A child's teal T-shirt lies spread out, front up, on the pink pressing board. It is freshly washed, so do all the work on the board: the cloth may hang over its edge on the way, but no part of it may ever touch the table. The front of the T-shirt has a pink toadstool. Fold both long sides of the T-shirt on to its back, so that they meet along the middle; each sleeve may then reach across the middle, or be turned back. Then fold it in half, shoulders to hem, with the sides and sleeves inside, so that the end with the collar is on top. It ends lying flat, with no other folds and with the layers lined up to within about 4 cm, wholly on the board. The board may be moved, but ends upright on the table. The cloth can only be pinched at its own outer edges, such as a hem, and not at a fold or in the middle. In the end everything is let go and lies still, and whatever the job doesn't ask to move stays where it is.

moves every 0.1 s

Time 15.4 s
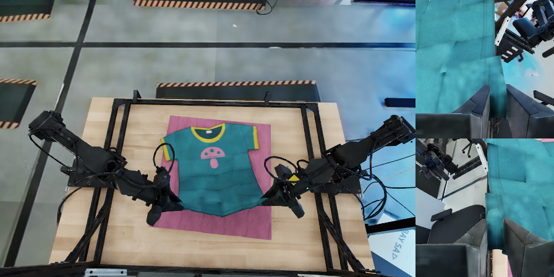C565 R540682285420549466500557582012 L482683283581550470503445417012

R498487498494501500490 L498484501494501499490
R498488498494501500490 L498485501494501499490
R498486497494501500490 L497483500493501499490
R498486496494501500490 L497481499493502499490
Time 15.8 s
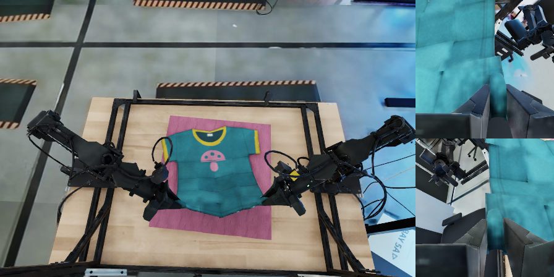C565 R539676284419546463501564577012 L481678283580548465502438422012

R498488497495501500490 L498484500494501499490
R498488497495501500490 L498485500494501499490
R498486496494501500490 L497484499494501499490
R497485496493502500490 L496482498493501499490
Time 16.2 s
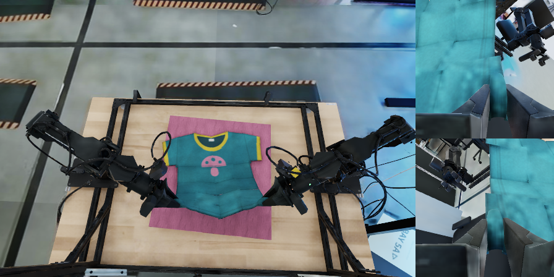C565 R538671283418543462502569572012 L480673282580545460501432427012

R497488497494501500490 L497484499494501499490
R498488496495501500490 L497484499494501499490
R498487495494501500490 L497483499494501499490
R498485495494501500490 L497483498494501499490
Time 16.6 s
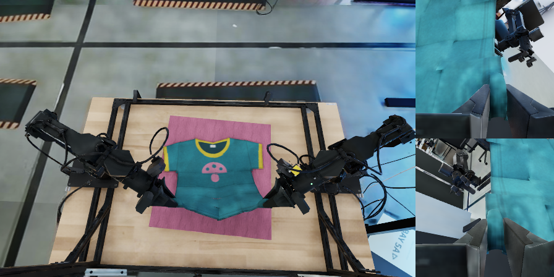C565 R537666281418540459504575566012 L479668282579541455500426432012

R497488496495501500490 L497485499495501499490
R497488496495502500490 L497485498494502499490
R497487495494502500490 L497484498494502499490
R497485494493501501490 L496482497494501499490
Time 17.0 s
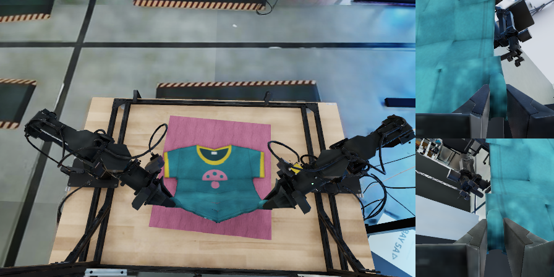C565 R535662279417536458505580560012 L478663281578538450499421438012

R498488495495501501490 L497485498494501499490
R498489494495501500490 L497485498494501499490
R498487494494501500490 L497484498494501500490
R497486494494501500490 L496482497494501500490
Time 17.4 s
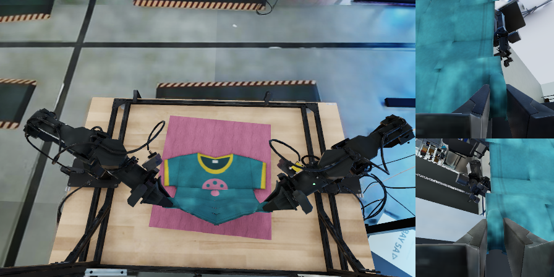C565 R534657276416533457506584554012 L477657280577534447499417445012

R498488495495501501490 L497486497495501499490
R498488495495501501490 L498487496495501499490
R497487494495501500490 L497485496494501499490
R497486493494501500490 L497483496493501500490
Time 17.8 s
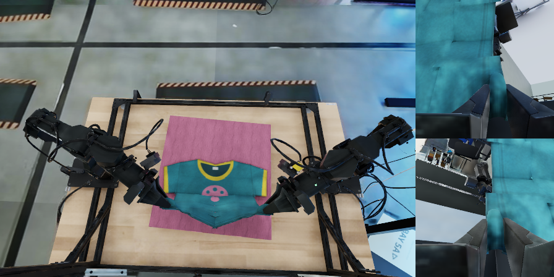C565 R533652274415529456506588548012 L476653278577530444498413451012

R498489495495501501490 L497485497494501500490
R498489494495501501490 L498485496495501499490
R498487493494501500490 L497486495495501500490
R498486493494501500490 L497484495494500500490
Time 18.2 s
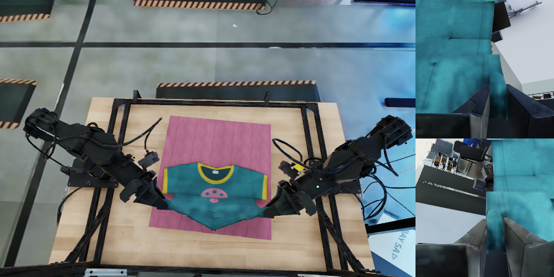C565 R532647271414526455506591541012 L476648276576527441499410457012

R498488495495501501490 L498486496494500500490
R498488494495501501490 L498485496495500499490
R498487493494501500490 L498485495495501499490
R499486492494501500490 L497483495494501500490
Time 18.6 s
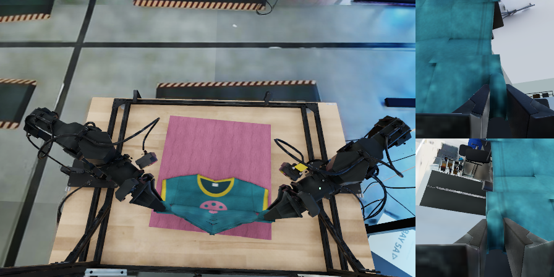C565 R531642269413522455506594534012 L475643274575523438499407464012

R499489494495500501490 L498486496494500500490
R499489494495500501490 L498486495494500500490
R498487494495500501490 L498486494494500500490
R499486492494500501490 L498484494494500500490
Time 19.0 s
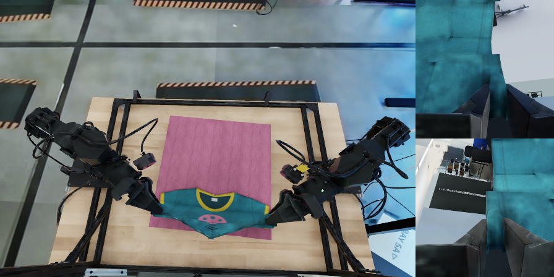C565 R531638266413518454505596528012 L474639272575519436500404471012

R499489494495501500490 L499486495495500499490
R499489494495501500490 L498485495495500499490
R499487493495500501490 L498485494495500500490
R499486492494500501490 L498484493494500500490
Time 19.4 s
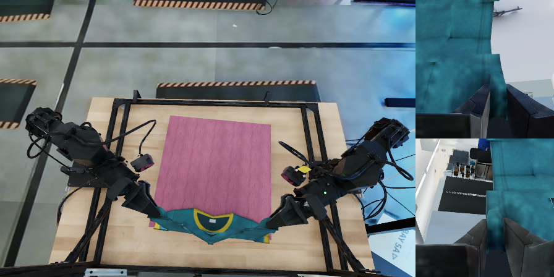C565 R530633263413514453504598521012 L474634269575515435500403477012

R499488494495500501490 L499487495495500500490
R499489494495500500490 L498487495495500500490
R499488493495500500490 L498485494494500500490
R499486492495501501490 L498483493494500499490
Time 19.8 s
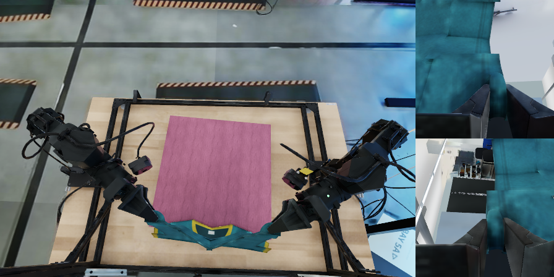C565 R529629260413510453504599514012 L474629266574511434501401484012

R500488494495501501490 L498486494495500499490
R500488494495500501490 L498486494495500499490
R499488493495500501490 L498485494494500500490
R498487492495500500490 L498484494494500500490
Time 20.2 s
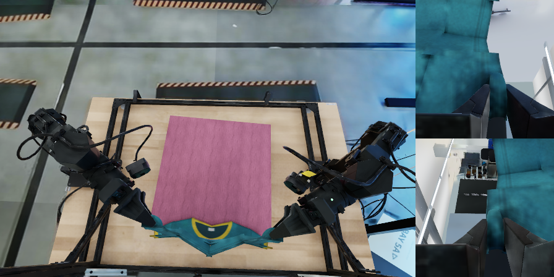C565 R529624257412506453503600508012 L473625263574507433501400491012

R499489494495500500490 L498486495495500500490
R499489494495500500490 L498486495495500500490
R499489492495500501490 L498485494494500500490
R500486492494500501490 L498484494494500500490
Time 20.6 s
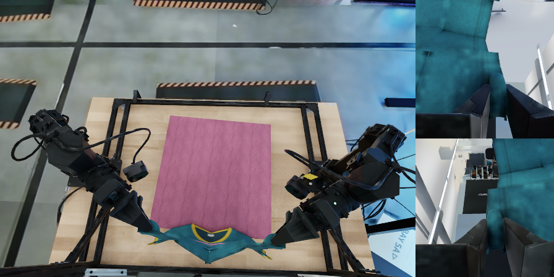C565 R528620254412502452502600501012 L473620261574504433503400497012

R500489494495500501490 L498486495495500500490
R500488493496500501490 L498486495495499499490
R499488492495500500490 L498485493494499500490
R499486492495500500490 L498484493494500500490
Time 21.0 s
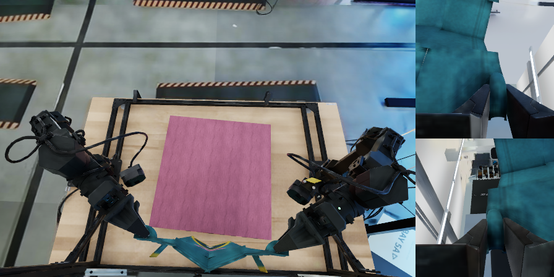C565 R528615251412499452501600494012 L473616258575500433503400504012

R500488494495500501490 L498486495495500500490
R500494497 L499492498
L500496500
L499497502
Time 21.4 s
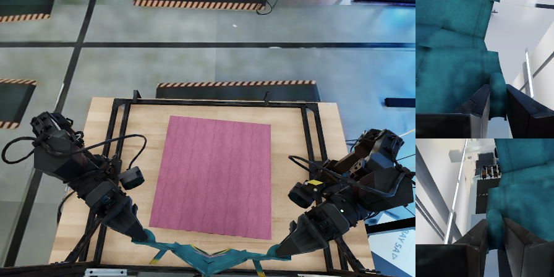C565 R528613250412496453501600491012 L473614256575498433504400507012

L499496502
L499497501
L498497501
L499498501
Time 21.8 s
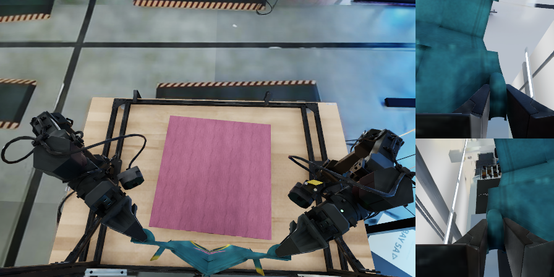C565 R528613250412496453501600491012 L472613256575498433503400507012

hold
hold
hold
hold
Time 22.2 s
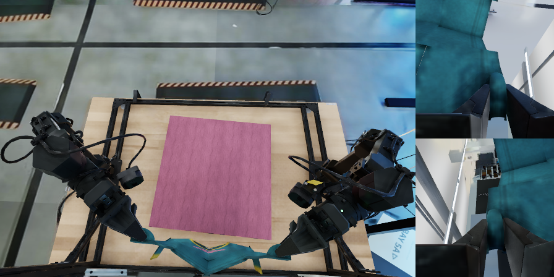C565 R528613250412496453501600491012 L472613257575498433503400507012

hold
hold
hold
hold
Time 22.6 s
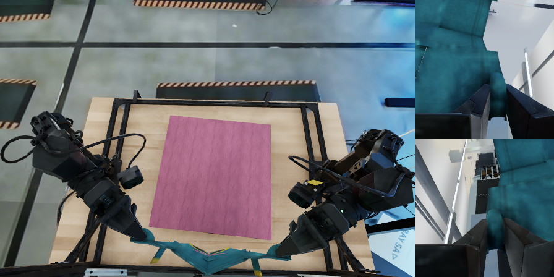C565 R528613250412496453501600491012 L472613257575497433503400507012

hold
hold
hold
hold
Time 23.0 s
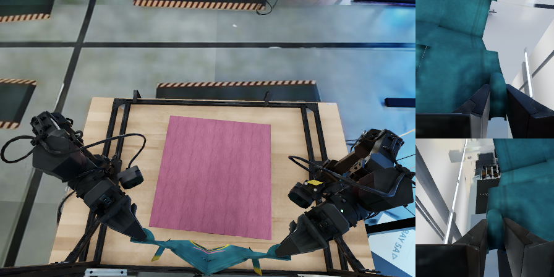C565 R528613250412496453501600491012 L472613257575497433503400507012

hold
hold
hold
hold
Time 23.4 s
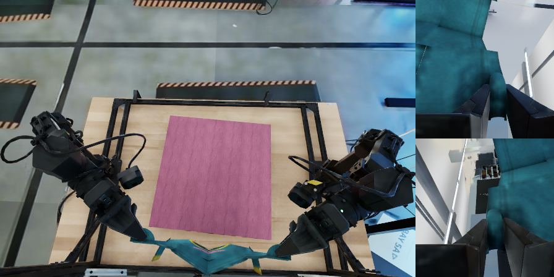C565 R528613250412496453501600491012 L472613257575497433503400507012

hold
hold
hold
hold
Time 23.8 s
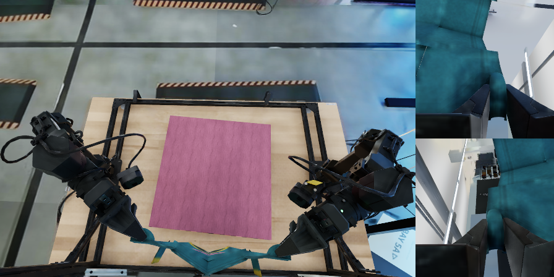C565 R528613250412496453501600491012 L472613257575497433503400507012

hold
hold
hold
hold
